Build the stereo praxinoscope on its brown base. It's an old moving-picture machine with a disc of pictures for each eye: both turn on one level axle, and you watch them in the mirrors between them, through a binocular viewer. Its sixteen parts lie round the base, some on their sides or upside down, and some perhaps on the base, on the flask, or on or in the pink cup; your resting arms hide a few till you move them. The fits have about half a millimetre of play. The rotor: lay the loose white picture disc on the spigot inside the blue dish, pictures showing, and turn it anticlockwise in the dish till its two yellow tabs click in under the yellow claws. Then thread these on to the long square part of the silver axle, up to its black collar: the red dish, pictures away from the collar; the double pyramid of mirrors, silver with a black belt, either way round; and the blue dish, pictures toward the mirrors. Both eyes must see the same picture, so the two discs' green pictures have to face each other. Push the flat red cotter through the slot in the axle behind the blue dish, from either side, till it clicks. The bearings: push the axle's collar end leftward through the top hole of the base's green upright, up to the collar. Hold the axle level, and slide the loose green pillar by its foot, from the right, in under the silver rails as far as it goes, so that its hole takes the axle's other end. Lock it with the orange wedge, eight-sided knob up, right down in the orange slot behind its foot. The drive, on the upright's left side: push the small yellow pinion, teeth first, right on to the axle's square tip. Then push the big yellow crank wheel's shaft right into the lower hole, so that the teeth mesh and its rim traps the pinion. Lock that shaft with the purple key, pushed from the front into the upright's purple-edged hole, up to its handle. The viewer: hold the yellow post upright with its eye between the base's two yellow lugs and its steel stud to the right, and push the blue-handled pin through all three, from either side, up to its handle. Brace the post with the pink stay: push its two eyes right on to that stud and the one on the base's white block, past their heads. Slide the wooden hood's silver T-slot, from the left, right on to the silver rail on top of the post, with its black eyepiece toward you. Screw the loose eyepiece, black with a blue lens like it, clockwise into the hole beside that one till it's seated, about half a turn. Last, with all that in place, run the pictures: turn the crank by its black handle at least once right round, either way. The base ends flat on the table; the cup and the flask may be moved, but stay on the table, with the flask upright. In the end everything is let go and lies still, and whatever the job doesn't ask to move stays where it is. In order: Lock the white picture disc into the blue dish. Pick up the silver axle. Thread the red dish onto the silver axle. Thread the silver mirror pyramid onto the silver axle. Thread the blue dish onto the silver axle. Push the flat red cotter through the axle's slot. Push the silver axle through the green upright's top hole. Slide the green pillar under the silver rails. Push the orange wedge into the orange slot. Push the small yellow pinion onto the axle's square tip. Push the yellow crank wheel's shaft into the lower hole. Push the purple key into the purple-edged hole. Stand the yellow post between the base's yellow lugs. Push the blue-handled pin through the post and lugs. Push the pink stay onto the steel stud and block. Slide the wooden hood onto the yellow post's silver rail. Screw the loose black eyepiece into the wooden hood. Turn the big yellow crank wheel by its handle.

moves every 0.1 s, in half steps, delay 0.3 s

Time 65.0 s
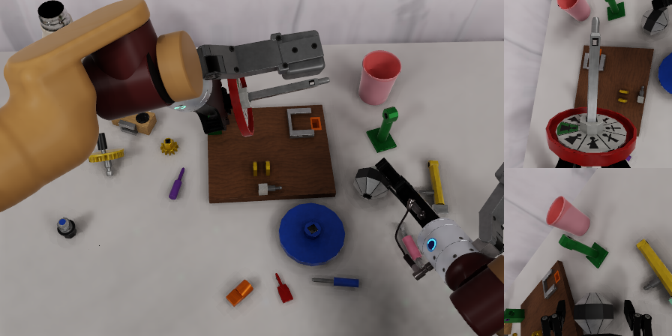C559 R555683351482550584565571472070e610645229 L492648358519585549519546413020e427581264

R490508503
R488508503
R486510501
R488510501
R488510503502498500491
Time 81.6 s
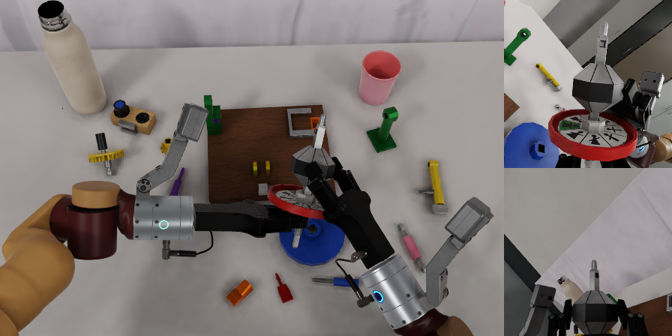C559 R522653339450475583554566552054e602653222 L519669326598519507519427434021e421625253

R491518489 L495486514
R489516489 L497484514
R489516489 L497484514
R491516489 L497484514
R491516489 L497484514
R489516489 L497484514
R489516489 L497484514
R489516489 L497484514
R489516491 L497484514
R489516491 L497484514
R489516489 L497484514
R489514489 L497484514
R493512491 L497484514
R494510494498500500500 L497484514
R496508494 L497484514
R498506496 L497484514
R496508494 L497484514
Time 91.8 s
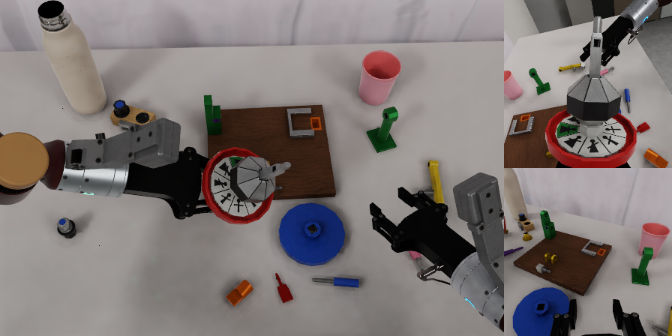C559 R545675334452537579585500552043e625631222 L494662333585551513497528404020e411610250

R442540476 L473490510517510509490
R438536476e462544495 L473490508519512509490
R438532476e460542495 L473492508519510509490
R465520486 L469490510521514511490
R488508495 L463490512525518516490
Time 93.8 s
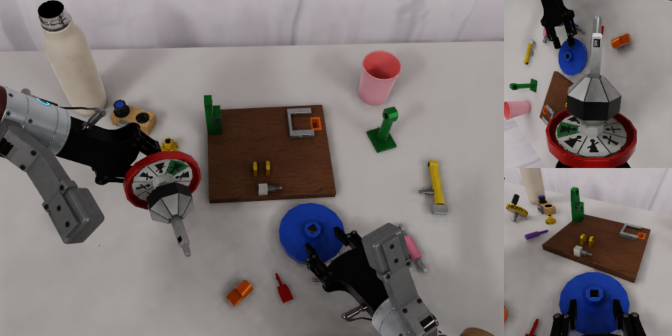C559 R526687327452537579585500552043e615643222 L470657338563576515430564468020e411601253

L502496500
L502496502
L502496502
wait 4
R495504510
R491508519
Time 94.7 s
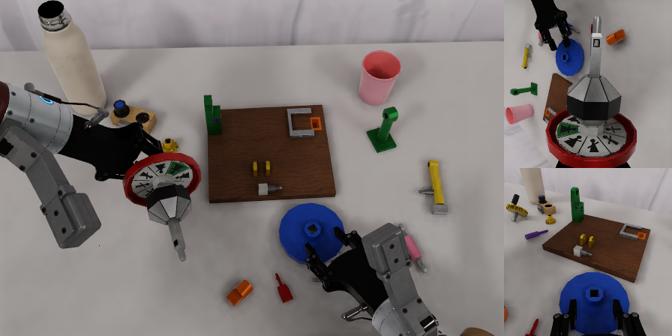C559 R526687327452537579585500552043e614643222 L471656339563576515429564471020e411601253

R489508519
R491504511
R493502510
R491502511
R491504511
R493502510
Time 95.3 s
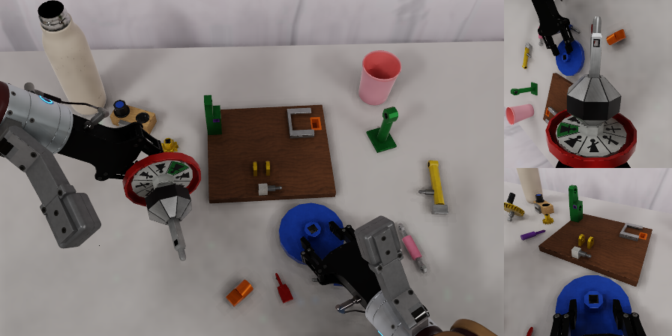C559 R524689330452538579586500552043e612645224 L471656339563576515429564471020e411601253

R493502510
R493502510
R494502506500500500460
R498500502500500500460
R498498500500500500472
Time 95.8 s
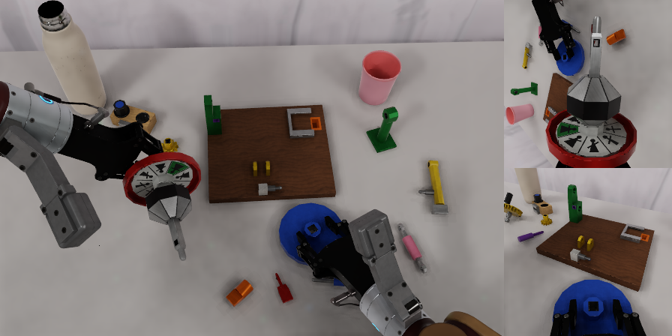C559 R523690333452538579586500552043e610646226 L471656339563576515429564471020e411601253

R500498502500500500477
R500498502500500500477
R500498500500500500477
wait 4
R500492500 L528498504
R500486500 L557498510502502500490
R500480502 L576498509504506500490
R502486504 L544500505
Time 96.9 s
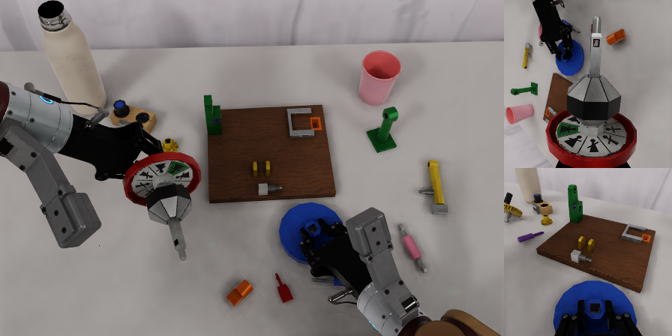C559 R522690333452538579586500552024e609646227 L473656339563576516430564470020e412601254

R502486504 L544500505502504500490
R504482502 L557500510504504502490
R504478504 L573498511504506502490
R502486504 L542498505
R518482505505494492490 L540498507502502500490
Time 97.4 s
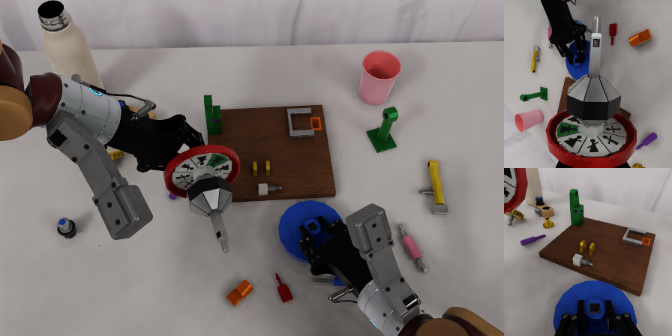C559 R522686333452538579586500552024e611645227 L488656342563576516428565474020e418601258

R536472508507488484490 L555500512
R547466513509486481490 L573498511504504500490
R529476512505492490490 L540500507
R534472508507488486490 L510500503
R544462503510478477490 L496500502
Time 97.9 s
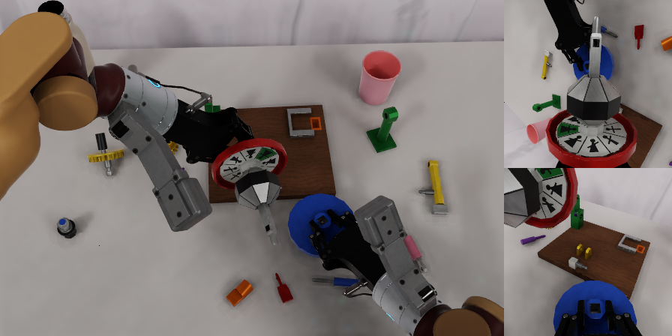C559 R527681334450540577581491558024e616640228 L503655345563576516427565478020e424602263

R558456504514476471490
R552454502514476473490
R545458493514476475490
R541458491514476475490
R535462484514476475490
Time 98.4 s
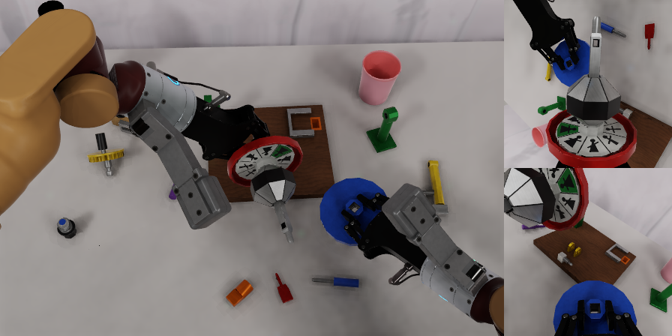C559 R538673334444544570566472570024e625628228 L505655345563576516427565479020e426602264

R531460484516476475490
R527464480516474477490
R524466478516474477490
R520468475516474477490
R514468471515474479490
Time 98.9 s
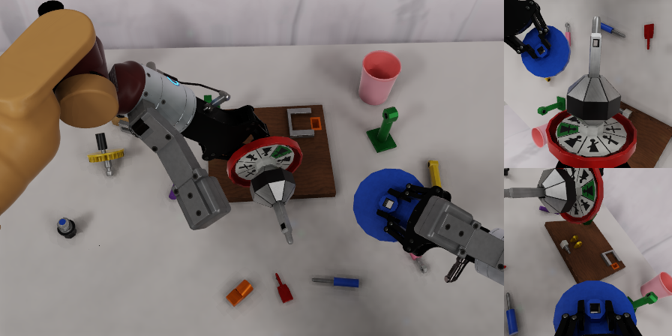C559 R546663329439548563539450577024e633615225 L505655345563576516427565479020e426602264

R510470471515474479490
R506472470515472479490
R502472470517472479490
R500474470517474481490
R492476467517472483490
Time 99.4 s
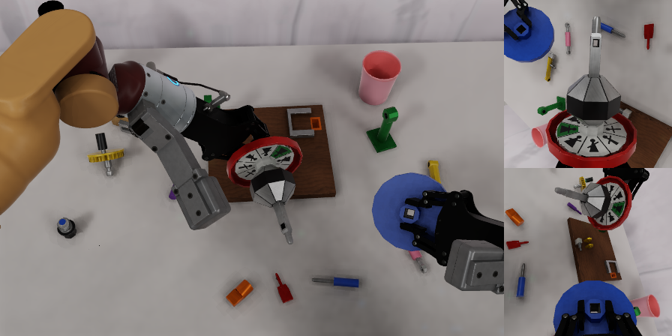C559 R549657322434552555511435575024e636606221 L505655345563576516427565479020e426602264

R490478467517472483490
R484482467519472483490
R480484469519470483490
R476486466517470483490
R474486470519472485490
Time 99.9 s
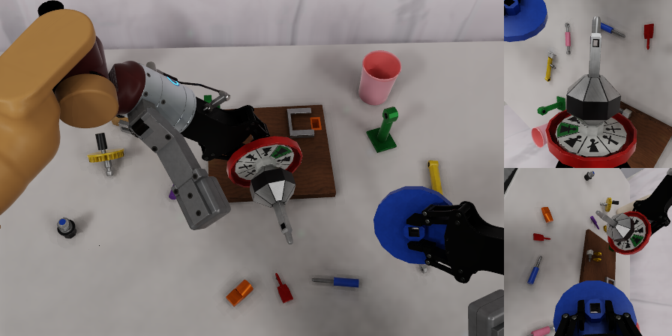C559 R546651313430556545478424561024e637601219 L504655345563576516427565479020e426602264

R466490470519470487490
R462494471519470487490
R456496475519470489490
R454498475519470489490
R449502477519468491490
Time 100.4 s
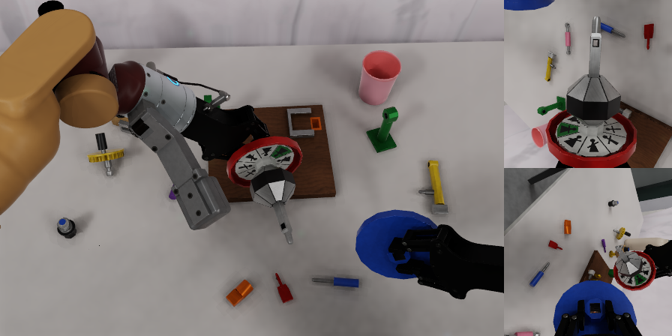C559 R539649304427559534453420538024e637602220 L504655345563576516427565479020e426602264

R445506478519468491490
R441510484519470491490
R439512486520470493490e471556540
R462506493512482497490e480540525
R468508496506486498490
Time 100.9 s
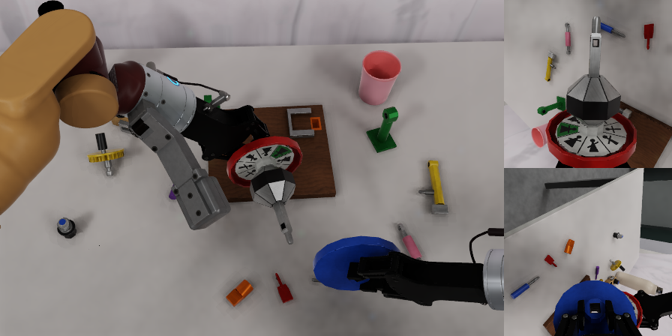C559 R526651298425562524438422508024e634609227 L504655345563576516427565479020e426602264

R466512500510484497490
R462510497510484497490
R468508498508488499490
R482504499504494498490
R491502507
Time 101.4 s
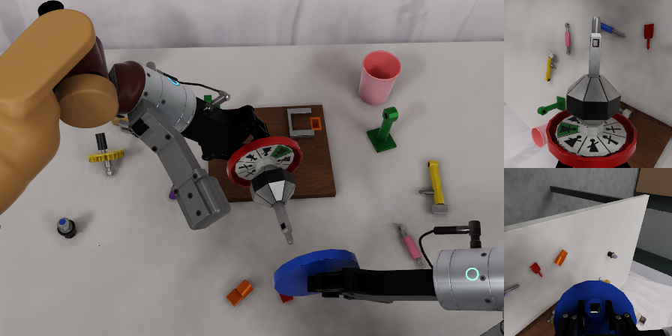C559 R516653297424562518436424489024e628618234 L504655345563576516427565479020e426602264

R497500516
R497500516
R495500516
R495502516
R495502516
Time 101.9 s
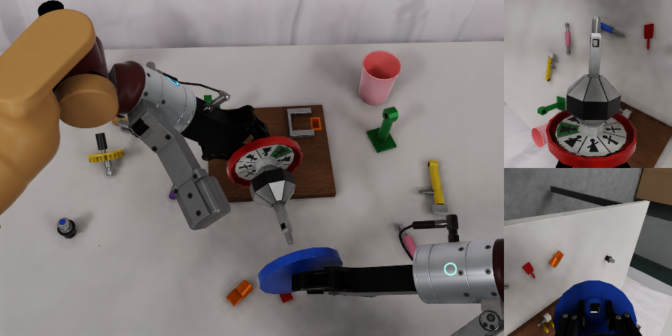C559 R514654299424562517435425486024e626621238 L504655345563576516427565479020e426602264

R497502510
R500500504
hold
hold
hold
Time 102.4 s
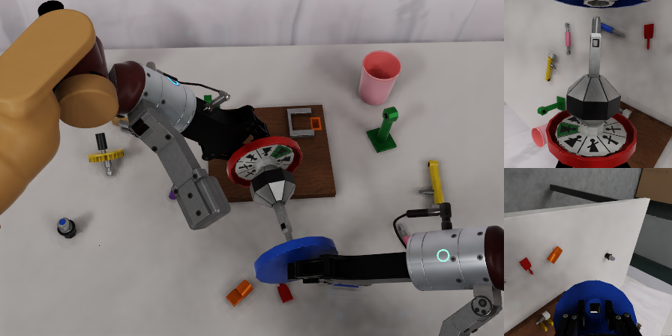C559 R513654301424562517436425486024e624622240 L504655345563576516427565479020e426602264

R502502502502498500490
R504502504
R501502508
R497500512
R495498514
R497500514
R497502512
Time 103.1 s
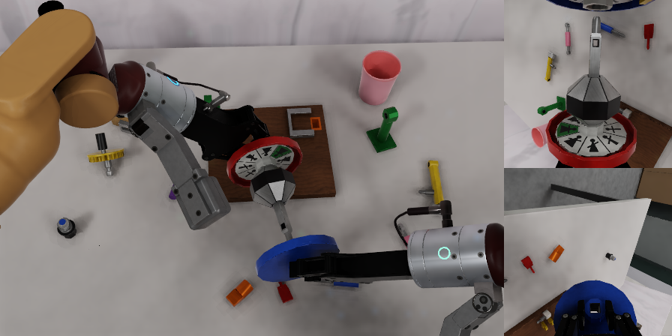C559 R513654303423562517436425485024e624622240 L504655345563576516427565479020e426602264

R497500512
R495500512
R495500512
R497500510
R497500512
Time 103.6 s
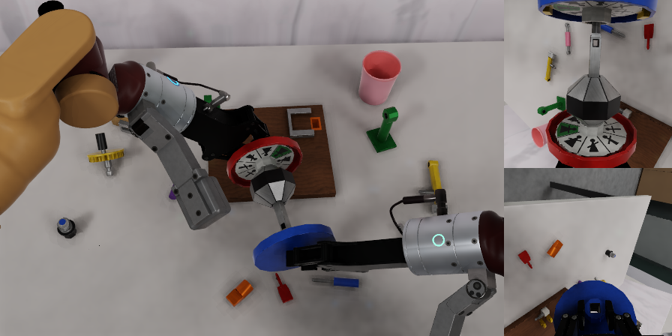C559 R512654306423562517436425485024e622623243 L504655345563576516427565479020e426602264

R497502512
R497502512
R497502512
R497500512
R498500506
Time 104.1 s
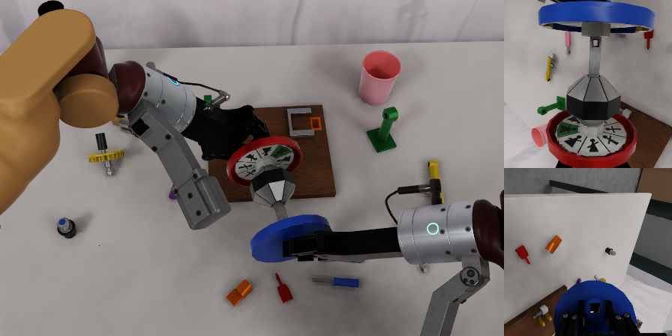C559 R511654309423562517436425485024e620623245 L504655345563576516427565479020e426602264

hold
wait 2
R500502504500498502508
R499500508
R497500518
R495500522
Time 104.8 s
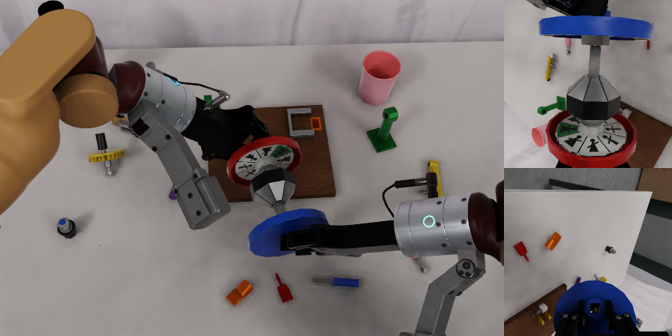C559 R511654310423562516436424485024e619624246 L504655345563576516427565479020e426602264

R497502516
R497502514
R497500514
R497500516
R497500514
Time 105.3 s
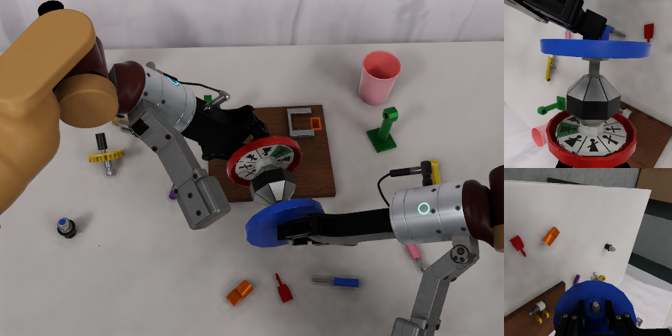C559 R510654314423561516437424485024e617624248 L504655345563576516427565479020e426602264

R497500510
R500500506
R500500506
R500500506
R500500504
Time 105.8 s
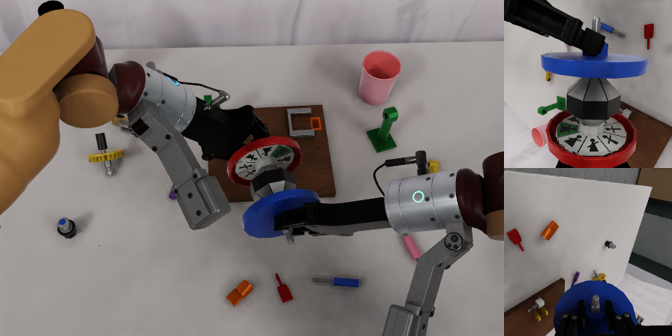C559 R509654317423561516437424485024e615625250 L505655345563576516427565479020e426602264

hold
hold
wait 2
R500500502500500500514
R500500502500500500514
R500500500500500500510
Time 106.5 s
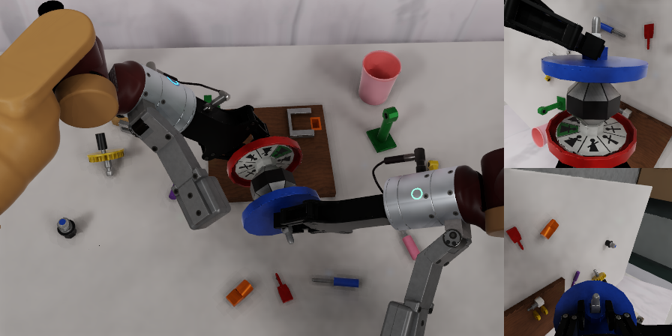C559 R509654317423561516437424485024e615625251 L505655345563576516427565479020e426602264

hold
hold
hold
hold
R507498488 L496502500492488493490
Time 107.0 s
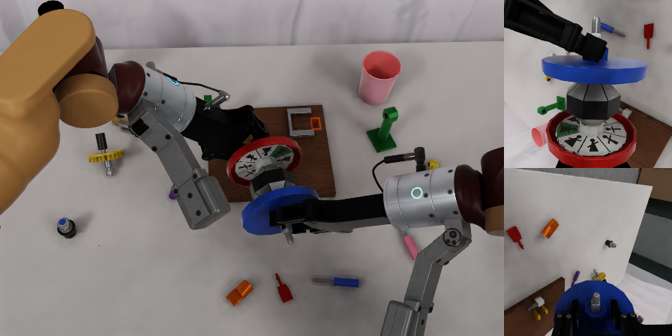C559 R509654318423561516437424485038e615624250 L504655345563576516427565479020e426602264

R513494479 L492502499485478485490
R518492473 L482506499481476483490
R518492473 L476506500481476485490
R520502473501496486500 L468508500481476485490
R520512471500494470500 L462510499479476483490
R512522477502490464500 L456512499479476483490
R505534482502490464500 L452512501479476483490
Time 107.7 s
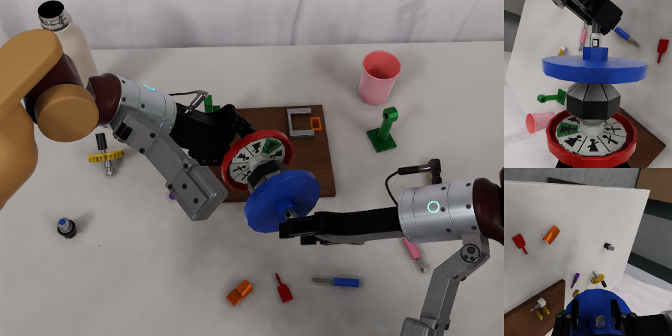C559 R513654312425565516434427484038e618622248 L500656345570569518444569454020e421605260

R497550486500490466500 L450512501479478483490
R493560489498488466500 L450514501477478482490
R492568493498488466500 L450514501477478482490
R488568497498488468500 L452512501479478483490
R492542497497492480500e472478534 L470508502487486491490
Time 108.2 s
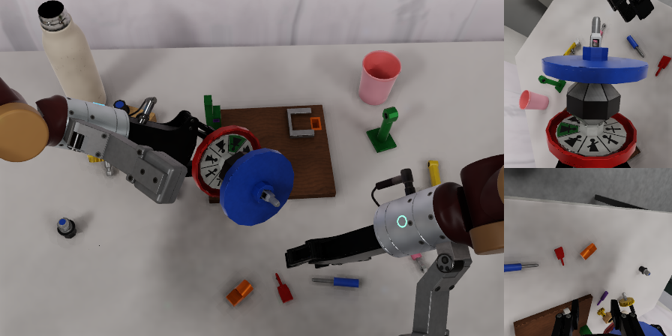C559 R516665307450586511415453478038e614619255 L488659344577561520467564431020e415608255

R492536499497494482500e473468536 L474508502487490491490
R500542506500492476500 L476504500485488487490
R494544502498492478500 L472508502487488489490
R496522500499496488500 L484504501492494495490
R496518500499496488500e478462527 L488502503492492495490
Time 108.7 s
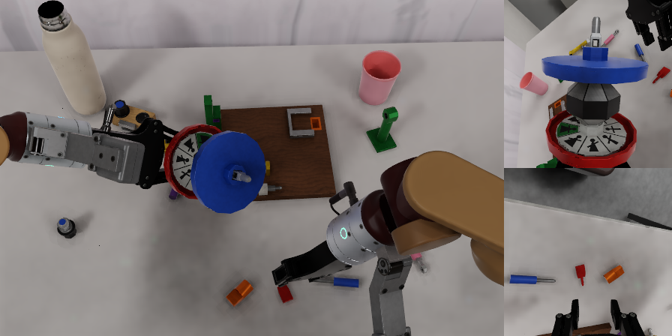C559 R514678307470595506408473472038e604616265 L480661344581554522485556418020e413611252

R498522502497494486500e472452534 L488502501489490491490
R500520506499494484500 L486504499489492491490
R500516504499496486500 L488504501492494493490
R496516500499496490500e473470520 L490502503492494493490
R498510500498496494500e481462519 L492502501494496496490
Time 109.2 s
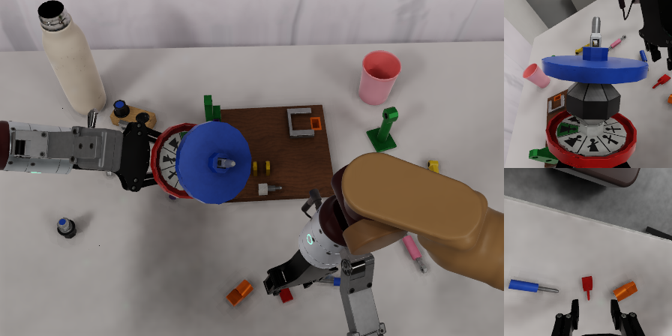C559 R513684308482598504407484468038e596610271 L477661344583551522494549413020e412612251

R504508504499494484500 L494502502490492493490
R502512504496492478500 L494500500485490489490
R496512502496492478500 L492502499485490489490
R498506502499496488500e463468516 L494502502490492493490
R498502500e485470509
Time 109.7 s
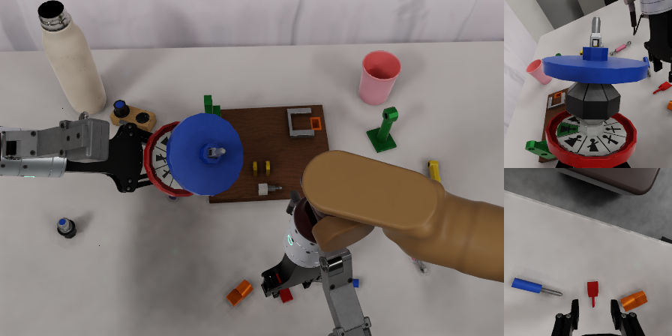C559 R513688308494600500407495464038e589604276 L475662344585547523502541409020e412614250

R506498506
hold
hold
hold
hold
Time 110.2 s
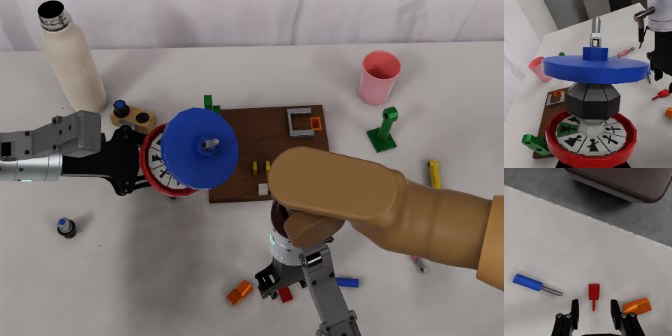C559 R513688308500600500407500463038e583601278 L474662344586546524506537407020e412614250

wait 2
R500514498
R500524498
R502528496e488490503
R502518498e488478505
R506510504
R502510502
R500514500
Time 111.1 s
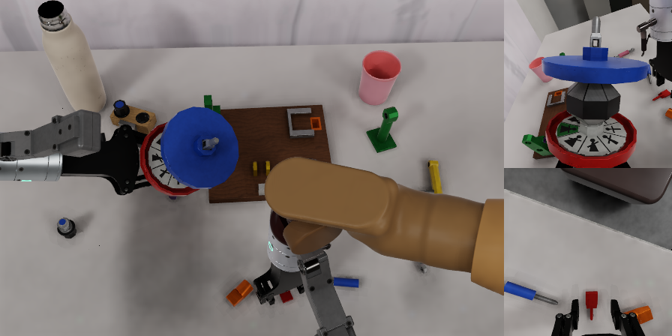C559 R512692307499600499407499462038e582601279 L474662344586546524506537407020e412614250

R500516498
R500516498500500498484e490492503
R500514498500500498484e490490503
R504506502502500498468
R502502502500500500476
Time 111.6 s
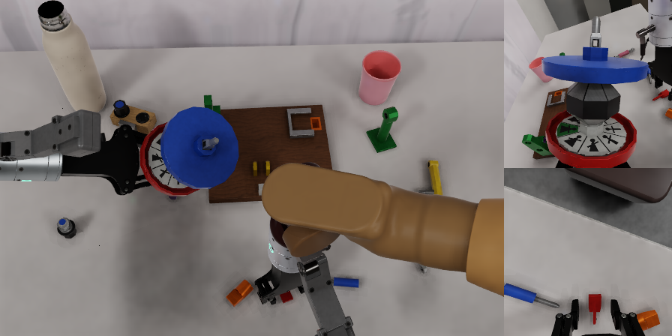C559 R513696308500600500407499463032e581600279 L474662344586546524506537407020e412614250

R500502500500500500486
R502502500500500500486
R502500500500500500486
hold
hold
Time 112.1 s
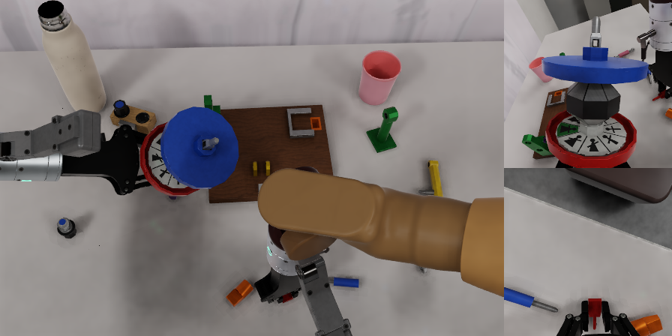C559 R513696308500600500407500462015e580598279 L474662344586546524506537407020e412614250

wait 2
R500490500
R500478500
R498470502
R498470504
R498476504504514506490
R498480504505530512490e528480494
R500482502503534514490e535482492
R504482506503532512490
